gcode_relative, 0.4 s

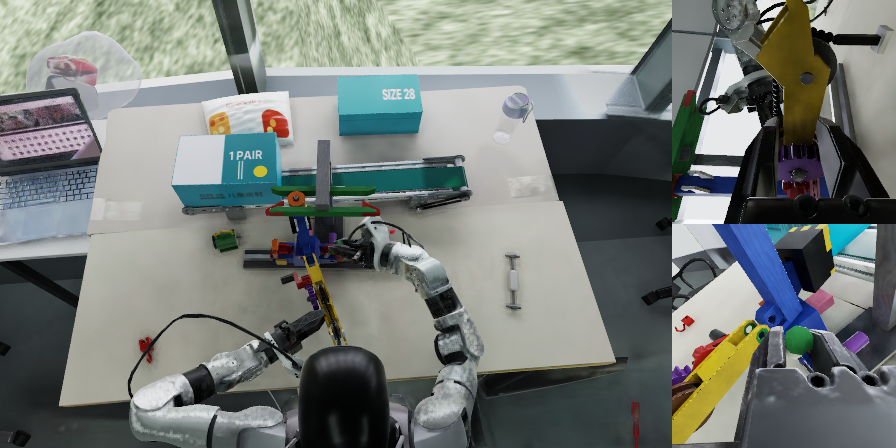R 379 12 129, 37 86 -34, 77 -49 -41, 16. L 231 46 123, 55 -84 -2, -7 -2 -100, 24. Camera -30 8 1063, 45 0 -90, -3 -100 -2

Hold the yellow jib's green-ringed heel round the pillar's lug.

T1 G91 G1 X0.0 Y0.0 Z0.0 A0.0 B0.0 C0.0 S0.0
T2 G91 G1 X1.6 Y5.5 Z-0.1 A-0.2 B0.1 C-2.4 S0.0
